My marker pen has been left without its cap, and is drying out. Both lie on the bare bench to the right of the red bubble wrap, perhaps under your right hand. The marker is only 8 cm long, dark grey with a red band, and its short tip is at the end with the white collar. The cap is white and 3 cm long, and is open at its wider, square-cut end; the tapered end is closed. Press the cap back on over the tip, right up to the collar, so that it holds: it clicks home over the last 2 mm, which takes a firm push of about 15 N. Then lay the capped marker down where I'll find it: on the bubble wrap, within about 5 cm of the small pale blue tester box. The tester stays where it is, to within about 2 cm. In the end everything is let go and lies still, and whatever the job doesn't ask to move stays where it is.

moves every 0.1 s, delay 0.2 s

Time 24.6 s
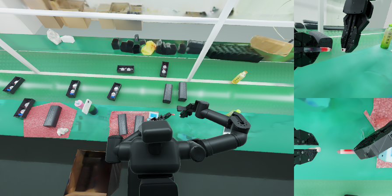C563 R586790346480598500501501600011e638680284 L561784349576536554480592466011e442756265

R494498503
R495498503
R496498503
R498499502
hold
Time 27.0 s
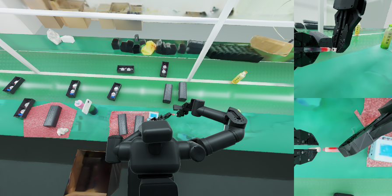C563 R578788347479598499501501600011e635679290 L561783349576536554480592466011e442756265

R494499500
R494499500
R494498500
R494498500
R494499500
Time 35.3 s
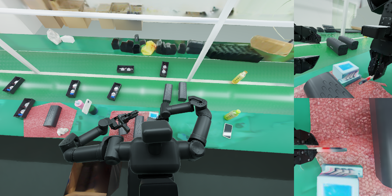C563 R529803322495600499514501599011e596696326 L480769347576536554480592466031e382702258

R490512502
R492511502500501498491
R494509502
R495507501
R495506501500501499491
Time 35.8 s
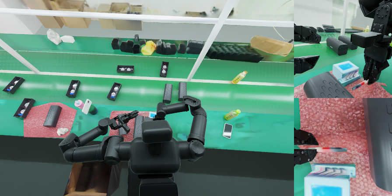C563 R524807324498600499516501599011e588699328 L480769347576536554480592466031e382702258

R496505502
R496505502
R496505501
R496505500500500499491
R498503499
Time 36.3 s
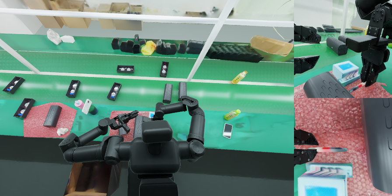C563 R522810325499600499517501599011e585701328 L480769347576536554480592466031e382702258

R499502499
hold
hold
R500501499501500500514
R500501499501500500514
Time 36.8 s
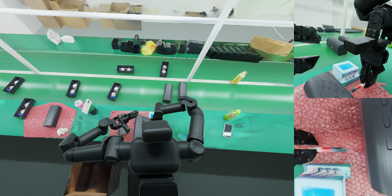C563 R522810325500600499517501599011e583701329 L480769347576536554480592466031e382702258

R500501499500500500512
R500500501500500500505
hold
hold
hold
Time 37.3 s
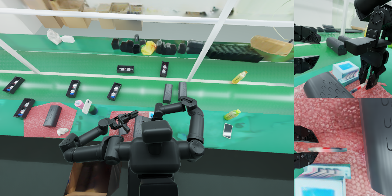C563 R522811325500600500517500599023e584701329 L480769347576536554480592466031e382702258

hold
R500483500
R501465500
R506457506
R512458507
R520462507
R524464507
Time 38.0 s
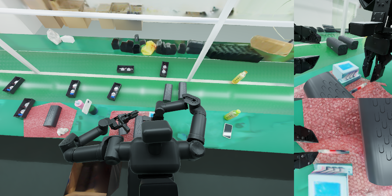C563 R523798323500600498517502599023e587694329 L480769347576536554480592466031e382702258

R515478506
R504492505e503489499
hold
hold
hold
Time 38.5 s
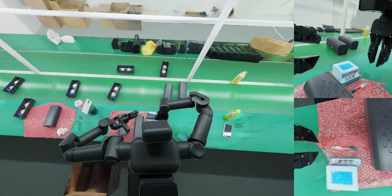C563 R530787325500600499517501598023e595685328 L480769347576536554480592466031e382702258

hold
hold
hold
hold
hold
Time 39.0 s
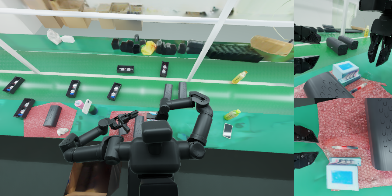C563 R530787325500600499517501599023e594685328 L480769347576536554480592466031e382702258

hold
hold
hold
hold
hold
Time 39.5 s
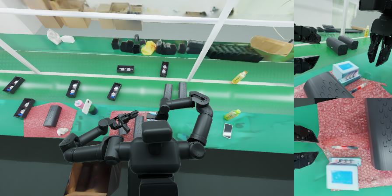C563 R530787325500600500517501599023e594685328 L480769347576536554480592466031e382702258

hold
hold
hold
hold
hold
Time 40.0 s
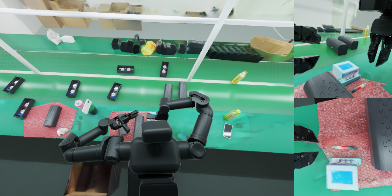C563 R530787325500600500517501599023e594684328 L480769347576536554480592466031e382702258

done
